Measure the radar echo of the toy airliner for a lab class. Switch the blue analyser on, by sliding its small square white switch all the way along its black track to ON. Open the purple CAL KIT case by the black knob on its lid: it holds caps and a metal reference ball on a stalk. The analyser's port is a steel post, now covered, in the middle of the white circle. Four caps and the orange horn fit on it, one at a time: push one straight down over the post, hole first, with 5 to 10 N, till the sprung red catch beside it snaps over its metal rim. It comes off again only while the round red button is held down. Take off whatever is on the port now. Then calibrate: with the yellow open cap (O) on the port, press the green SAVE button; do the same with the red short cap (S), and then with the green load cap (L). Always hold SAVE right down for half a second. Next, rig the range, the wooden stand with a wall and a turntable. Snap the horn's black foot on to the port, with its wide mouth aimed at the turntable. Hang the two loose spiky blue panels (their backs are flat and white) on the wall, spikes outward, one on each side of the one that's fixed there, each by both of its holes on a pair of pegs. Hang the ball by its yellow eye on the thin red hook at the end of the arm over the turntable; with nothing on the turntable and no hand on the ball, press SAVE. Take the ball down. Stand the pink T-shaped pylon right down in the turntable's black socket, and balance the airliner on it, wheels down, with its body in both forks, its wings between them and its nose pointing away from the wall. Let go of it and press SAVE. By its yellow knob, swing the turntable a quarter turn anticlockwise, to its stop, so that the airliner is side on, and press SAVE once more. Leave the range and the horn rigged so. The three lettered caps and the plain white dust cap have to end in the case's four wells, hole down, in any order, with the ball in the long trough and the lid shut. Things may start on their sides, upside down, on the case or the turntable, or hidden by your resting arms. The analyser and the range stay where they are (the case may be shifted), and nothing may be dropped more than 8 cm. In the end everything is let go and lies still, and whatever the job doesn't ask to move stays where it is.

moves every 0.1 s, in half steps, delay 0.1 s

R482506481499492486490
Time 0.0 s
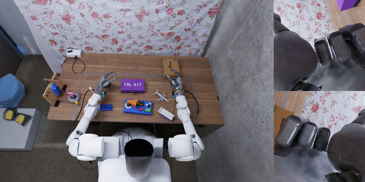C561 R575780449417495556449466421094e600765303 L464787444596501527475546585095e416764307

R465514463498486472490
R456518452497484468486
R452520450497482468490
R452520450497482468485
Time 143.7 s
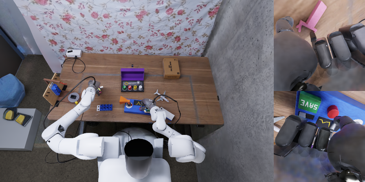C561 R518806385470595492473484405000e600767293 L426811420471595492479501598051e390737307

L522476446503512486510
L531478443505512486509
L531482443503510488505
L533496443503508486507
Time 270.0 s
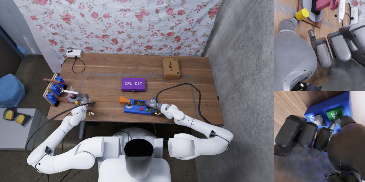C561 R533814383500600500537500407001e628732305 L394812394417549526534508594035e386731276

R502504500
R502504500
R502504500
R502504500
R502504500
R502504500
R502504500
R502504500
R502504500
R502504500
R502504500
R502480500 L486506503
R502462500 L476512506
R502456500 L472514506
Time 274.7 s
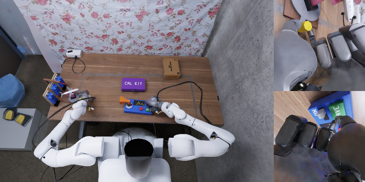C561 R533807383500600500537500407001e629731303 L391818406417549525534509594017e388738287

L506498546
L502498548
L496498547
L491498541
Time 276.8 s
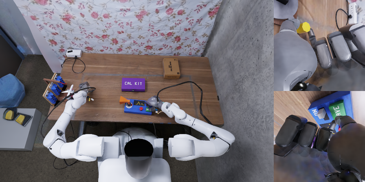C561 R533807383500600500537500407001e629731303 L388817425417549526534508594025e393744302

L502506496498500500492
L504504498
L504502500
hold
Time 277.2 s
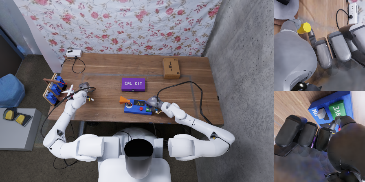C561 R533807383500600500537500407001e629731303 L388817424417549525534509594020e393744302

hold
L502502498500500498519
L500500500500500500519
L498500500500500500510
hold
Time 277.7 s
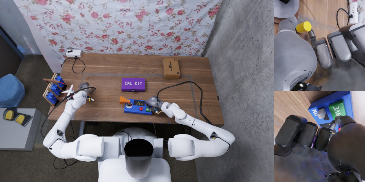C561 R533807383500600500537500407001e629731303 L389818424417549525534509594034e393744301

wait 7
L520488494
L537478489
L551472486
L551472484
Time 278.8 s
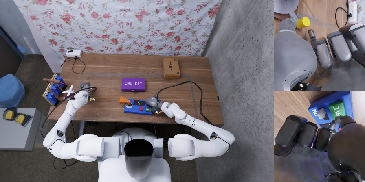C561 R533807383500600500537500407001e629731303 L393815423417549525533509594035e393743300

L542448470500502500508
L535424459500502500508
L526408454502500502512
L526410452502500502509
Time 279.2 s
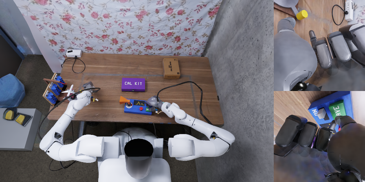C561 R533807383500600500537500407001e629731303 L401804417417550525533509594043e390740296

L526412452502502502512
L526410452502502502509e477454470
L526408452500500502511
L526408452500500502508
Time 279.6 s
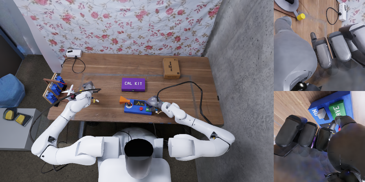C561 R533807383500600500537500407001e629731303 L406787407417550525533509594058e386732290

L526408454502502502505
L526408454
L516444473
L505476494
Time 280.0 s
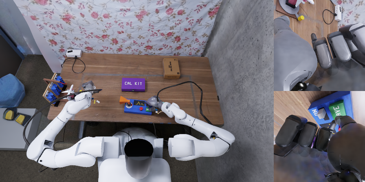C561 R533807383500600500537500407001e629731303 L411771398417549525534509594063e384728286

hold
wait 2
R500512500
R500522500
R500526498
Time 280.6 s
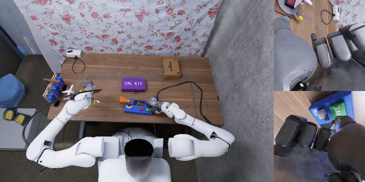C561 R533808384500600500537500407001e629732302 L411769397417549526534509594063e384728285

R500516496
R500512498e493518489
R498514498e491522487
R500514500
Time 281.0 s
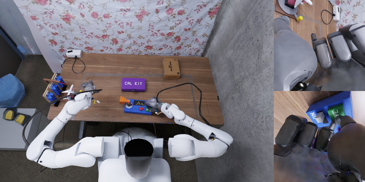C561 R533811383500600500537500407001e628735302 L412769397417549526534509594063e384728285

R502514502
R502514502
R502514500
R502508498
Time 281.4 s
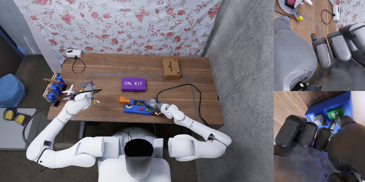C561 R533814383500600500537500407001e627737300 L412769397417549526534509594063e384728285

R502504498e497508492
R502504498e498508494
R502504498
hold
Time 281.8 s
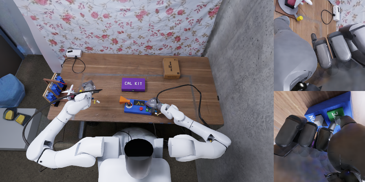C561 R533814383499600500537500407001e626738300 L412769397417549526534509594063e384728285

hold
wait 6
R500472498
R500442498
R501420494502498500526
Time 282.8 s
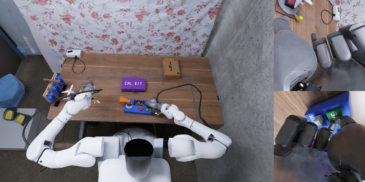C561 R533812383500600499536499407001e627736300 L412769397417549526534509594063e384728285

R505412490504498500526
R507414483504500500540e519452482
R504414480504500500530e514456479
R504410478502500500528
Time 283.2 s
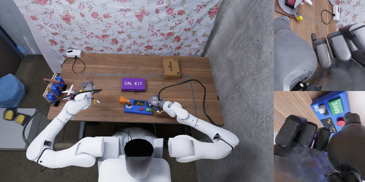C561 R534796380500600499536499407042e631725299 L412769397417549526534509594063e384728285

R508402479502498498515
R503434492504498500507
R500468500e501498486
R498492498e499512490
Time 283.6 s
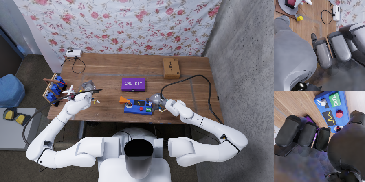C561 R536783376500600500537500407062e634714296 L412769397417549526534509594063e384728285

hold
hold
hold
hold
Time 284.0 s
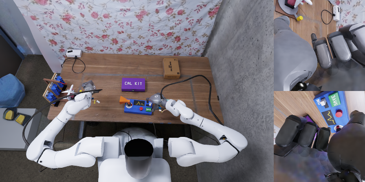C561 R536782376500600499537500407062e634715295 L412769397417549526534509594063e384728285

hold
hold
hold
hold
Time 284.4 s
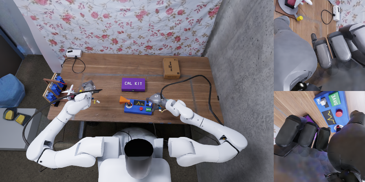C561 R535782376500600500537500407062e634716295 L412769397417549526534509594063e384728285

hold
hold
hold
hold
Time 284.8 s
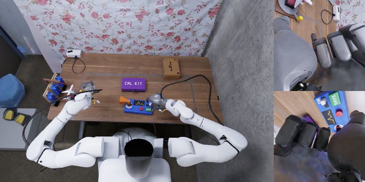C561 R535782376500600500537500407062e634716295 L412769397417549526534509594063e384728285

hold
hold
hold
hold
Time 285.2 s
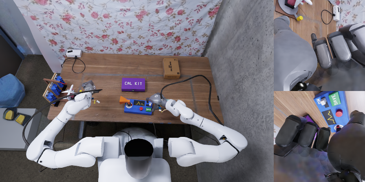C561 R535782376500600500537500407062e634716295 L412769397417549526534509594063e384728285

done
